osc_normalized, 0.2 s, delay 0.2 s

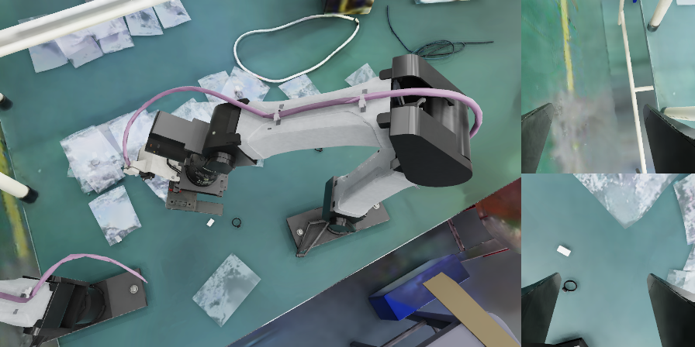R 133 -20 71, 15 35 -93, 93 -37 1, 86. L 276 534 320, 84 2 -54, 1 -100 -2, 87. Camera -113 -37 709, 36 -14 -92, -33 -94 1

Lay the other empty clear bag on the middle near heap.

[-0.169, 0.017, -0.002, -0.026, 0.010, 0.222, -1.00, 0.000, 0.000, 0.000, 0.000, 0.000, 0.000, -1.00]
